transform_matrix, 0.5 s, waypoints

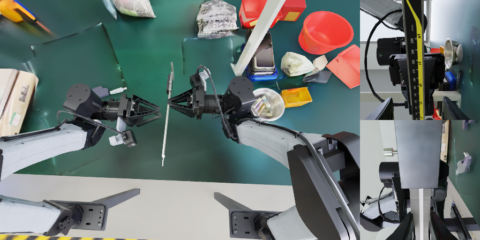R 344 -10 185, 1 100 -1, -2 -1 -100, 16. L 311 36 186, -1 -100 -1, -1 1 -100, 45. Camera 147 -50 624, 31 3 -95, 4 -100 -2
right matrix: 1.000 -0.022 0.012 0.344 -0.013 -0.010 1.000 -0.010 -0.022 -1.000 -0.010 0.185; gripper: 0.016
left matrix: -1.000 -0.014 -0.013 0.311 0.012 0.011 -1.000 0.036 0.015 -1.000 -0.011 0.186; gripper: 0.045

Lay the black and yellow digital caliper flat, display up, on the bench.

right gripper: 0.000
left matrix: -1.000 -0.017 -0.022 0.312 0.022 0.012 -1.000 0.005 0.017 -1.000 -0.011 0.189; gripper: 0.044
